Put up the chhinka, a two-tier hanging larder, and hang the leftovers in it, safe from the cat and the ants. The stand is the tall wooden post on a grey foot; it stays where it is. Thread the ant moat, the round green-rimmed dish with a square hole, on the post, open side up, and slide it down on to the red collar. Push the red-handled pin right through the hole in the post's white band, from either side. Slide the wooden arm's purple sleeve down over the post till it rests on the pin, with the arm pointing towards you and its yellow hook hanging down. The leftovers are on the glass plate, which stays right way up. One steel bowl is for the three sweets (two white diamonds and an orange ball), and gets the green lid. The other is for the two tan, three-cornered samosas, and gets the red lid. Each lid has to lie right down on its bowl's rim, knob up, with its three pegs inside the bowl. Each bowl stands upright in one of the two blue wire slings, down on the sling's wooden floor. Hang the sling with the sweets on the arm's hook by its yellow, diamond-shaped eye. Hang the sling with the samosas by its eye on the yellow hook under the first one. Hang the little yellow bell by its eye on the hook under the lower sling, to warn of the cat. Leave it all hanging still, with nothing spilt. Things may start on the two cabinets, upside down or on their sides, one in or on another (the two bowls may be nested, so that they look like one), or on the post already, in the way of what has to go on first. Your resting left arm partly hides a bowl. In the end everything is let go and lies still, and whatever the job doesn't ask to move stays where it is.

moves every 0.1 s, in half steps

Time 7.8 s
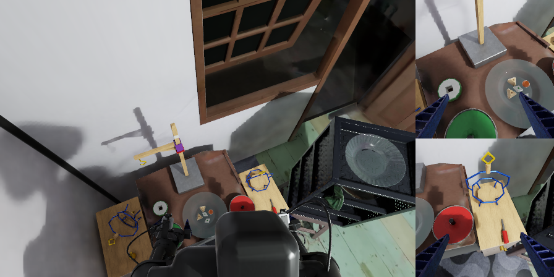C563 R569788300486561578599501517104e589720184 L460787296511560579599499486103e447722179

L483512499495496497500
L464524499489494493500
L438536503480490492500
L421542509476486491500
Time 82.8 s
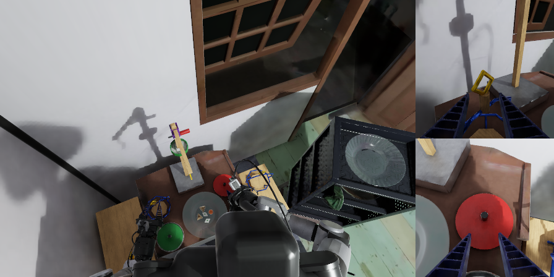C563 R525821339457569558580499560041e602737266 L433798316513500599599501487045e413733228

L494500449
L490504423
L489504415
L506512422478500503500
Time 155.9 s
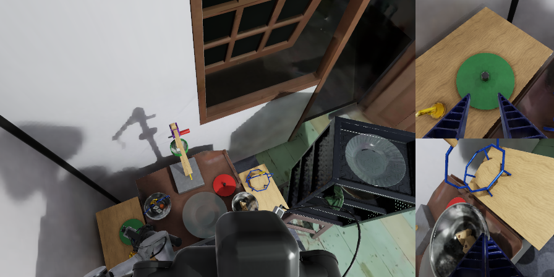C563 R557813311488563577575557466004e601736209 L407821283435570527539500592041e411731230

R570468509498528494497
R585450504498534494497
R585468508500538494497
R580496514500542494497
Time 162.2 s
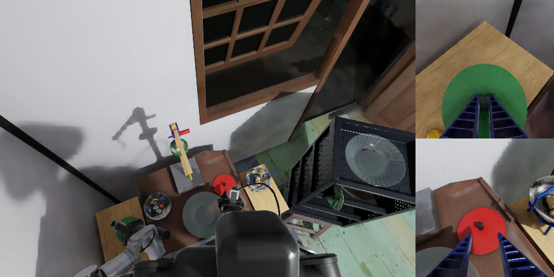C563 R524813334497552585599511498040e581750248 L396819288435571527539500592014e407726231

R498538494503480491500e517494520 L499502496
R502530499503480491500e523492524 L499502496
R499528504506474492500 L499502496
R507530502504480492500
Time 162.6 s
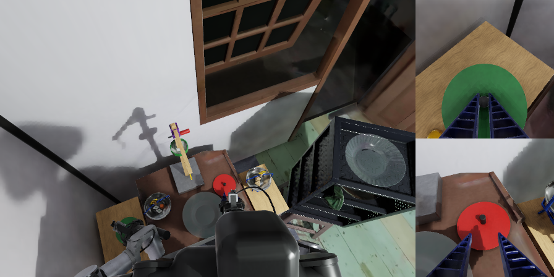C563 R523819333485549586599505514040e586748252 L396819288435571527539500592014e407726231

R506520504503482495500
R504518505503480495500
R511516507503484495500
R508514504501486497500
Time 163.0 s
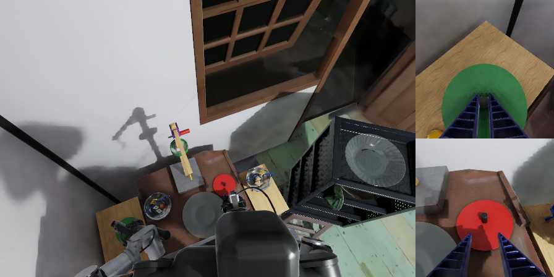C563 R523822334475548584596502527040e589747254 L396819288435571527539500592014e407726231

R507510502501490497500
R508510504501492497500
R506508504501488497500
R511510507503488497500
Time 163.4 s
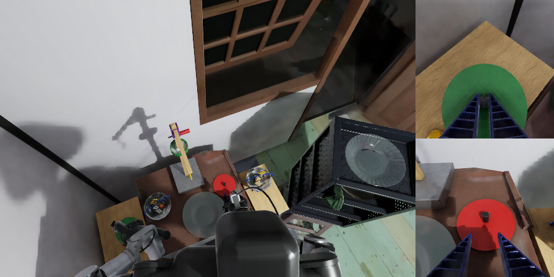C563 R523824335468547583594501535040e591746256 L396819288435571527539500592014e407726231

R510508505501492497500
R507506502
R505502503
hold
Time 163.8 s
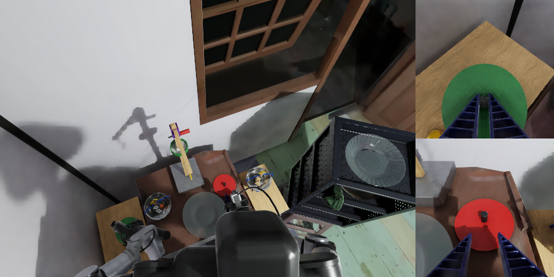C563 R524825335467547582593500538040e592745257 L396819288435571527539500592014e406725230

hold
L502484487503506497490
L502466474504510494490
L514446458506518494490
L529430455510526492490
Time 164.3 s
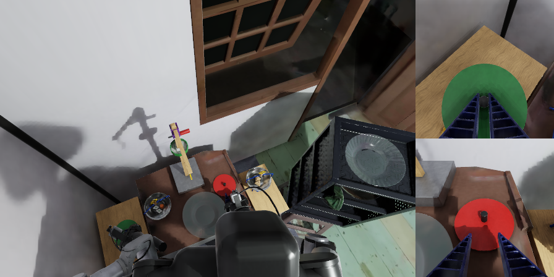C563 R524825335467547582593500538040e592745257 L397810282440571537548495588014e401717225

L557436454508528491490
L575442465506526494490
L592464491503520497490e515516470
L597486508500514500490e537560478
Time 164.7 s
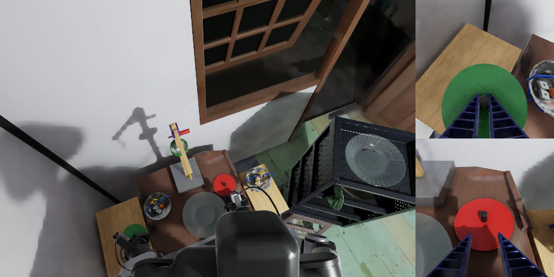C563 R524825335467547582593500538040e593745257 L412801278449571549562491578014e401713218

L598504531501506502490
L595516541499502503490
L588524551497500505490
L582530553496500506490e594598524
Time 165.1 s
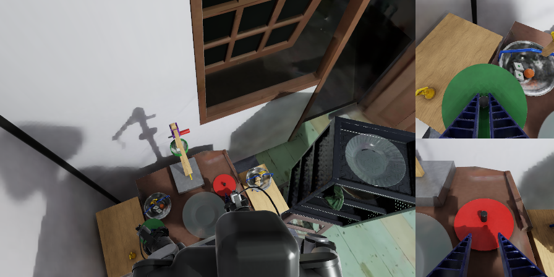C563 R524825335467547582593500538040e593745257 L432805286447570548563495577014e415732221

L577532555497498505490e602586522
L565534550496494508490
L548524543498496507490
L536516534499498504490e562530516
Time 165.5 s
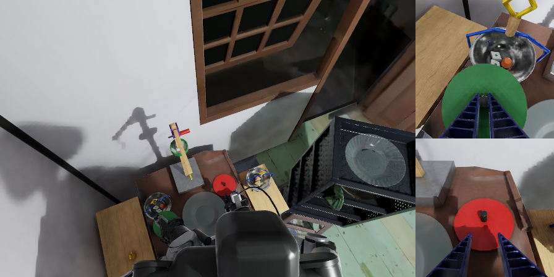C563 R524825335467547582593500538040e593745257 L444811295443569545561499579014e432745227

L518510515e539516498
L503504503
L496500499
hold
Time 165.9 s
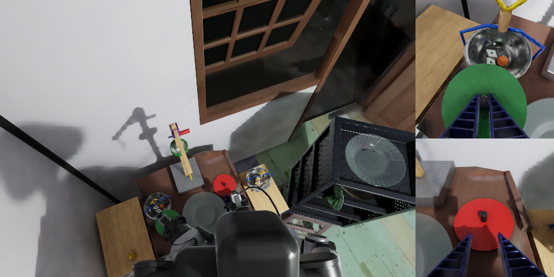C563 R524825335467547582593500538040e593745257 L446812296443569544561500579014e436747226

hold
L487498519
L474500536
L464498550
L462498552e503502510
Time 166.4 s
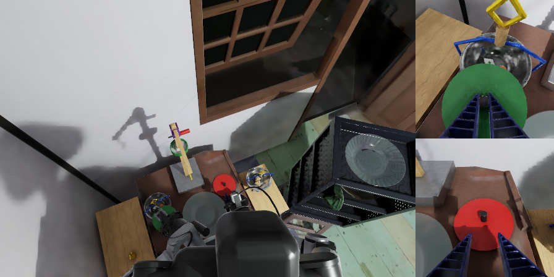C563 R524825335467547582593500538040e593745257 L441812303443569544561500579014e434747229

L463496554e507504508
L466500543
L478500530
L481498527
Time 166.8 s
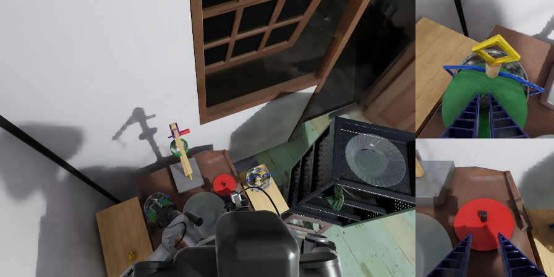C563 R524825335467547582593500538040e593745257 L435812310443569544561500579014e434747232

L481500527
L480498530
L488498521e506502506
L490502516e509504501
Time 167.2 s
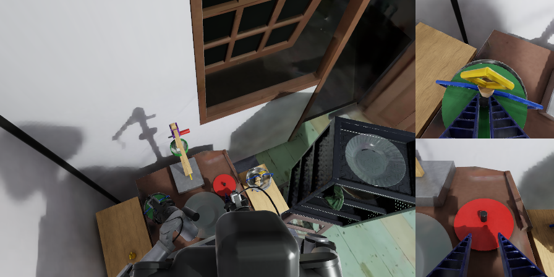C563 R524825335467547582593500538040e593745257 L432812315443569544561500579014e434747234

L491506511
L490508508
L495504510
L496506508
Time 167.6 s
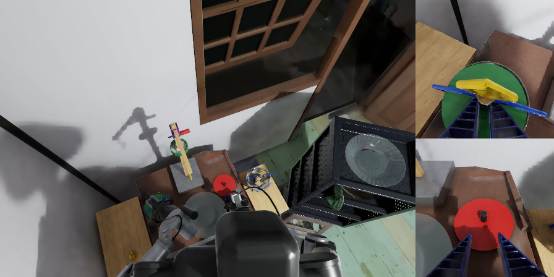C563 R524825335467547582593500538040e593745257 L430814316443569544561500579014e434747234

L500508506
L501510504
L504506505
L503502503
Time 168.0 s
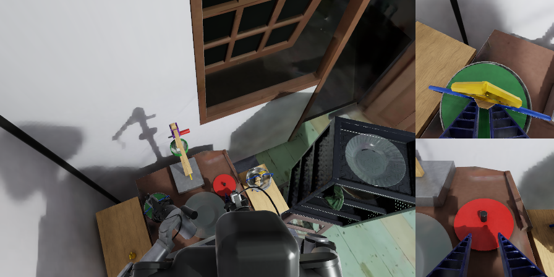C563 R524825335467547582593500538040e592745257 L430815316442569544561500579014e435747235

hold
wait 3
R492508515 L503500501500500500517
R487518532 L503500501500500500517
R478522543 L516484491500500500513
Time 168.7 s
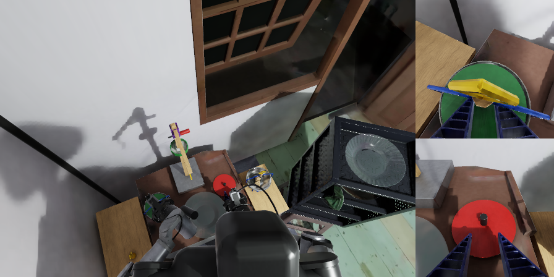C563 R523827339467547582593500538040e588746259 L431815316442569544561500579029e435747235

R481524546 L527466479
R483520539 L539456471
R488518529 L542452467
R491512518 L532466477
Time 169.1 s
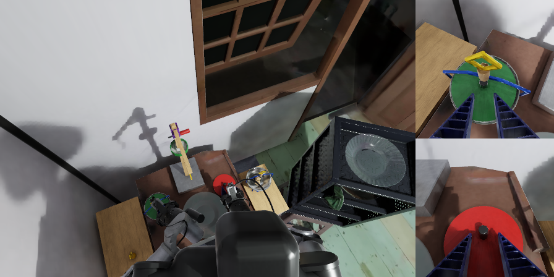C563 R520831346467547582593500538040e580746263 L438806311442569544561500579030e436748231

R491510518 L522474484509510501500e509500455
R488512521 L518472484518520505500e494490435
R490506514500500500460 L516482478519524506500
R497502503500498500460 L506488485521526508500
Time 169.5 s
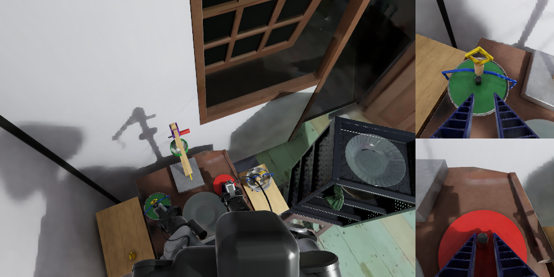C563 R519833350467547582593500537020e576746265 L441801309447559561572492569030e434745221

R497484499500498500474 L500492487520528508500
R497466499500500500486 L497494484518528511500
R494444500499502504486 L493494485521526512506
R493434498499500504486 L490500482517526513506
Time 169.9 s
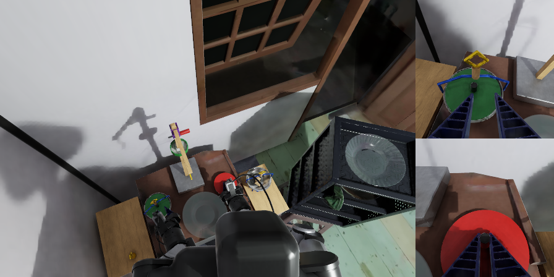C563 R519825350467548582593499538015e582745265 L441799308458544579585488552033e425739215

R494442500 L484502482516528516507
R491456499 L482500483516528516505
R493476498 L476504478514528517507
R496490499 L472506480514528517505
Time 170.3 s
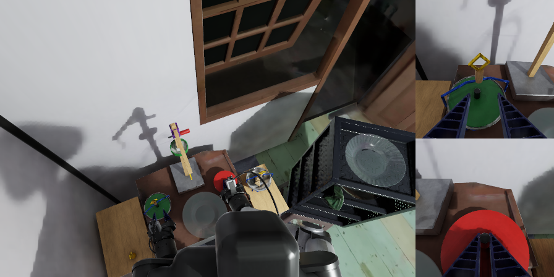C563 R519818350467547582593500538015e588743266 L438798305472529592594491532042e417732213

L469508481514528517507
L474508483513526513505
L480506490508518510500
L484502495507516508500
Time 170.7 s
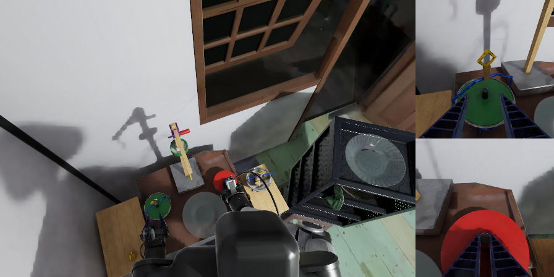C563 R519818350467547582593500538015e588743266 L434799302486520597599497515047e412729214

L486500496510516505500
L484502495508514506500
L488500495508514506500
L491498499506508504500
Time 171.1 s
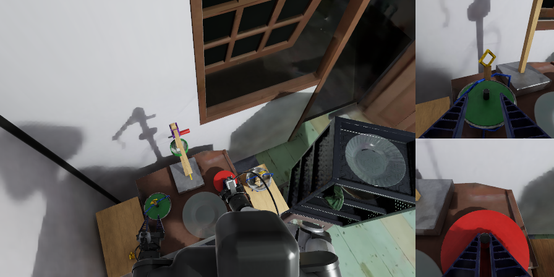C563 R518818350467547582593500538015e588743266 L432800301495514599600499505047e411728217

L491500499509512503500
L493496498515522501500
L491500497512518505500
L493500498512514505500
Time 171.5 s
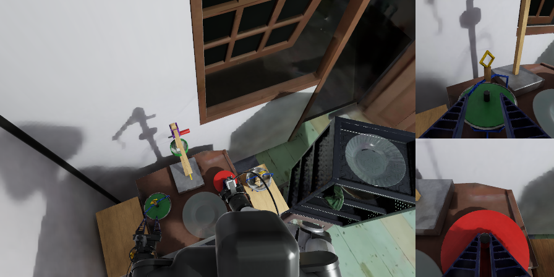C563 R518818350466547582593500538015e588743266 L430799301507505600600500493047e411730220

L499498498515516499500
L496498501509510501500
L496500501
hold
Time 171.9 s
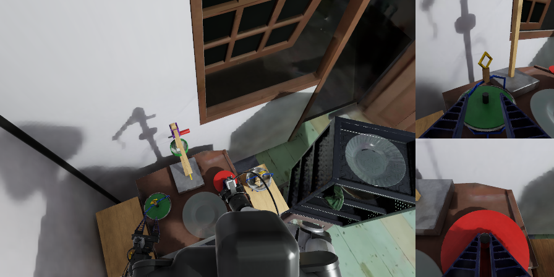C563 R518818350466547582593500538015e589743265 L430799301513501599599500487047e413732222

hold
L503496501
L501496502
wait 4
R505490482
R507480462502498499490
R518468439
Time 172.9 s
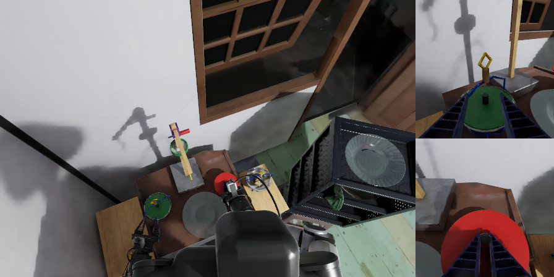C563 R520815344466546582592499538015e593743263 L430799301513500599599500487047e413732222

R527458426503498501490
R540454424501502504490
R549454425502506506490
R563458435502512508490e558482425
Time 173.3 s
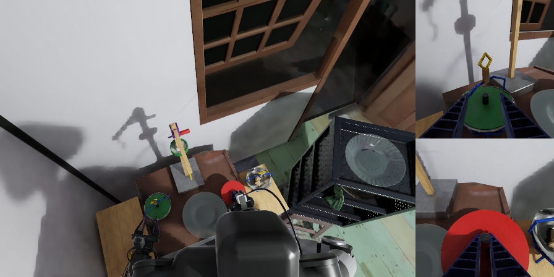C563 R529806330467544584593501536015e606739252 L430799301513500599599500487047e413732222

R574466442499516509490e552480422
R591476462498524507490
R597482475498528507490
R600500491497530503490
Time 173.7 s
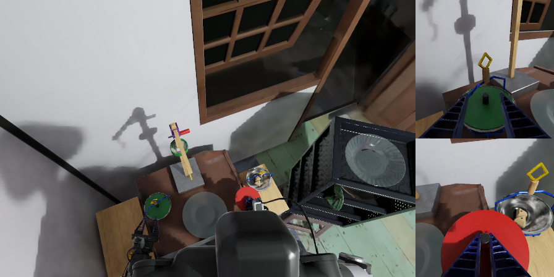C563 R548801322480544588598506519015e614735240 L430799301513500599599500487047e413732222

R602514505497530499490
R593528520496530493490
R586538527494528489490
R557532528497520490490e479518499
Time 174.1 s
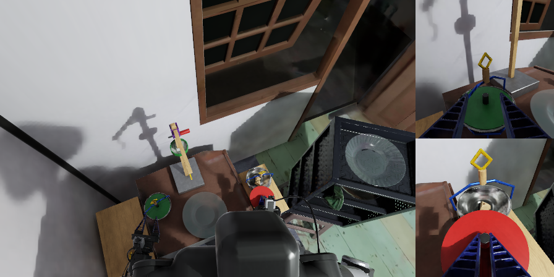C563 R566807325500547588600502499015e615735238 L430799301513500599599500487047e413732222

R540526525499514492490e479518499
R519516513499508496490
R508506504
R501498504
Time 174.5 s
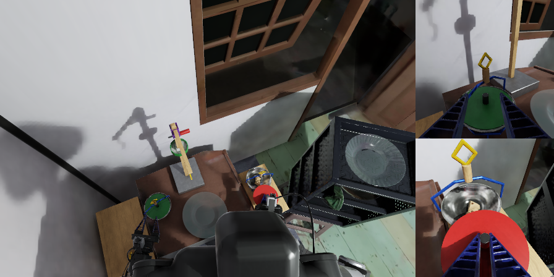C563 R570810327505548588600499495015e612737238 L430799301513500599599500487047e413732222

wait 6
R494500521
R490502541500498500490
R486500555
R487502557503498501490
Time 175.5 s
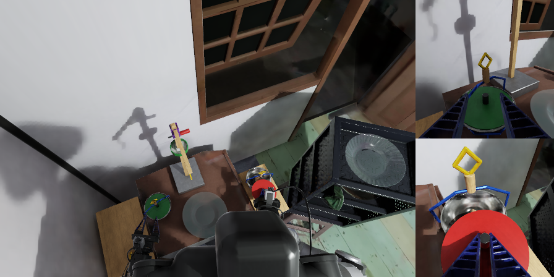C563 R568811336505547588600499495015e610739243 L430799301513500599599500487047e413732222

R484500560
R488502554
R492498534
R494500527
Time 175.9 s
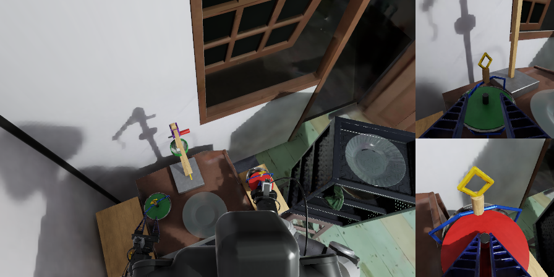C563 R566811345504547588600500495015e607740249 L430799301513500599599500487047e413732222

R492504528500498500490
R491502530
R496502520
R497504516
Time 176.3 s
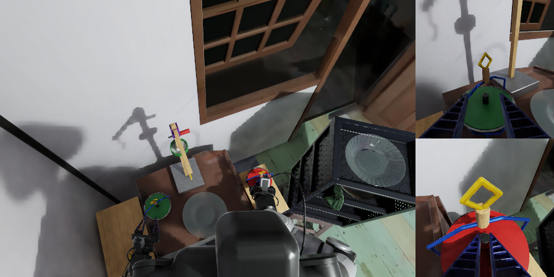C563 R564811350504547588600499496015e605741253 L430799301513500599599500487047e413732222

R496506514e489506499
R495506510e489506499
R498506507
R499510504
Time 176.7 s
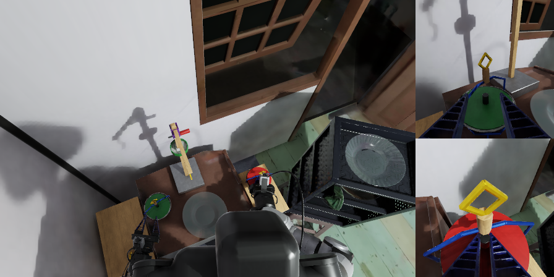C563 R564812352504547588600499496015e603741253 L430799301513500599599500487047e413732222

R498510501
R499512498
R497510499
R497506499
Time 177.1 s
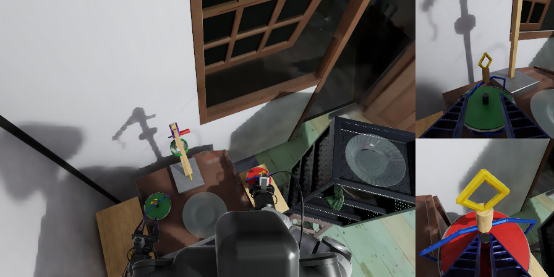C563 R564814352504547588600499496015e602742253 L430799301513500599599500487047e413732222

hold
hold
hold
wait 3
R500500500500498500516 L504500520
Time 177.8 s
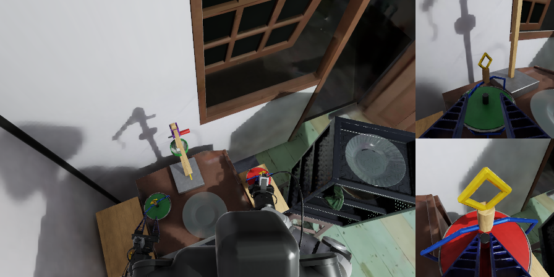C563 R564814352503547588600500496016e602742253 L430799301513500599599500487047e413732222

R500500500500498500516 L508500537
R502488480500500500513 L510496551
R499478458 L510498556
R497474440 L507498548
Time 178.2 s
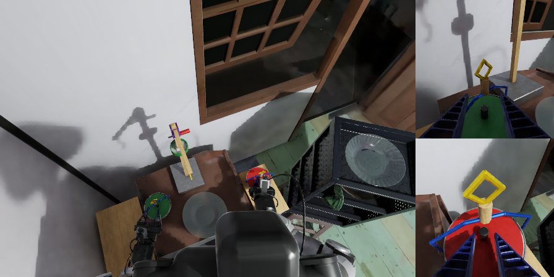C563 R564811347503546589600500497030e604741250 L432799311513500599599501487047e413733226

R497470434 L506498538
R497478453 L506500523
R498486469510496499500 L506500523
R500484475522492495500 L504502526
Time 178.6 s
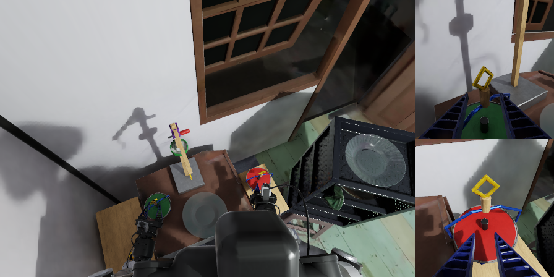C563 R563805339502540592600499498030e608740243 L433798317513500599599500487047e413733229

R500500475524488496506 L504500518500498500460
R496506489527484500506 L500502506498498501460
R504506492527482500510 L502486499497500499467
R508504491525480500507 L499466498500500500487
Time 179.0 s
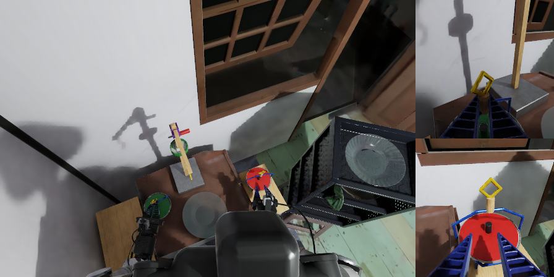C563 R562804337490520598599500510040e608740240 L433796318513501599599501487013e411732229

R515496495521482501506 L497458499502500499488
R518492496515486501500 L501462497499500498488
R516492497513490500500 L499470498
R512492498511492501500 L502474499
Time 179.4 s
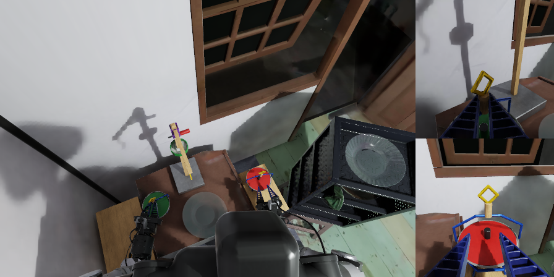C563 R565802336480508598598500520044e609739243 L433789318513501599599501487014e407726228

R510496499506494500500 L500482500
R516488497509492501500 L499476498
R522478495514488504500 L497468499
R518488496508492499500 L500478500
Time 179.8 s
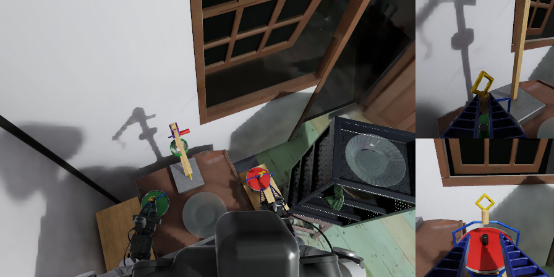C563 R568799336474500597597501526044e611738245 L433784318513501599599501487014e404722227

R508500499 L500494500
hold
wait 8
L516482505
L532462513
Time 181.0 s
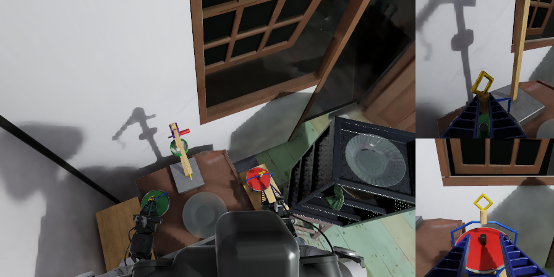C563 R568799336473500596596500527044e611738245 L435782319513501599599501487014e403721227

L563440513501504497490
L582432507501508497490
L596430492501516497490
L598434483501522497490
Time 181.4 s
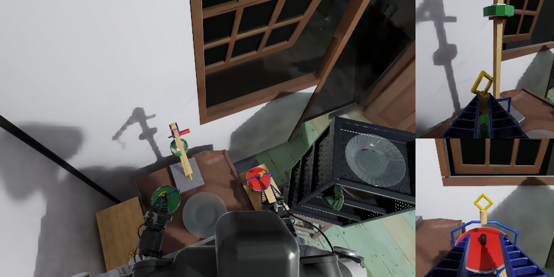C563 R568799336473500596596500527044e611738245 L451769319521501598598501479014e400716227

L596434477499528498490
L593430476499532498490
L587418478501534497490
L582412482502536499490
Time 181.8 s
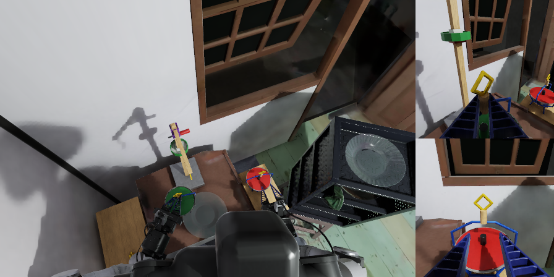C563 R568799336473500596596500527044e611738245 L469755315542501591591500458014e396706230

L573404487502538499490
L569398492502540499490
L560394497502538499490
L554394499502536499490
